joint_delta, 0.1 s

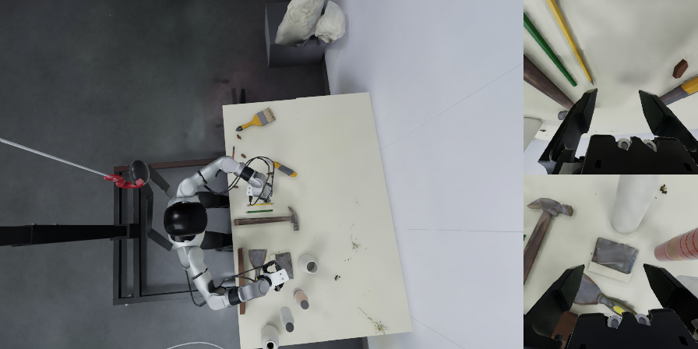R joints -64 -76 26 9 70 76 13, 345 -251 118, 53 18 -83, 31 -95 0, 81. L joints -99 46 -85 26 41 -56 -45, 350 103 46, 29 -1 -96, 23 97 6, 59. Camera 283 -45 1360, 3 18 -98, 99 -11 1

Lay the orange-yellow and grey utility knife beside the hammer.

R498494510501512495495501 L511532498506681496655502
